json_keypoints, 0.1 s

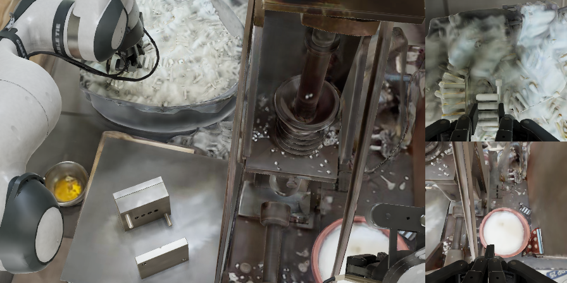R 348 -266 400, 48 1 -88, 0 -100 -1, 1. L 819 194 164, 19 -8 -98, 98 -6 19, 30. Camera 67 -63 1213, 48 6 -88, 12 -99 0
{"right": {"points": [290.2, -266.9, 505.4, 348.1, -255.6, 400.4, 348.1, -276.2, 400.2]}, "left": {"points": [796.6, 203.1, 281.4, 843.5, 192.0, 168.7, 794.2, 195.1, 159.0]}}

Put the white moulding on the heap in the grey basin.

{"right": {"points": [290.4, -267.0, 505.3, 348.2, -255.9, 400.3, 348.2, -275.9, 400.1]}, "left": {"points": [796.4, 204.1, 281.5, 853.0, 191.2, 170.5, 782.5, 195.6, 157.3]}}
